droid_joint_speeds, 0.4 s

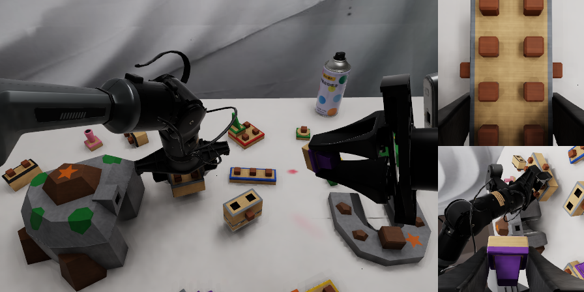R joints 0 64 -32 82 54 -19, 256 -122 239, 45 81 -37, -20 -31 -93, 31. L joints -37 126 -89 18 48 -62, 410 73 48, 33 10 -94, 27 -96 -1, 63. Camera 27 -15 471, 73 4 -68, 0 -100 -5

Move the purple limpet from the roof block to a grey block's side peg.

[0.00, 0.00, 0.00, 0.00, 0.00, 0.00, 0.81, 0.00, 0.01, 0.02, 0.00, -0.03, -0.02, 0.48]
